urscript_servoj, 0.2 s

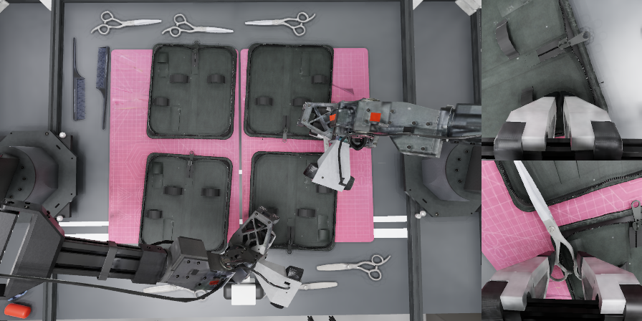R joints -17 2 40 -7 48 -82, 95 -188 44, 8 1 -100, 32 95 4, 24. L joints -20 33 2 28 35 -12, -131 -57 19, 13 -45 -88, -85 40 -33, 0. Camera -3 1 700, 5 0 -100, -1 -100 0
servoj([-0.2925, 0.0422, 0.6939, -0.1195, 0.8418, -1.4362]) # right
rq_move(150) # right
servoj([-0.3462, 0.5677, 0.0415, 0.4905, 0.6194, -0.2066]) # left
rq_move(255) # left

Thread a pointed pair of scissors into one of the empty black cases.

servoj([-0.2946, 0.0484, 0.6948, -0.1188, 0.8453, -1.4331]) # right
rq_move(255) # right
servoj([-0.3454, 0.5905, 0.0404, 0.4802, 0.6207, -0.2035]) # left
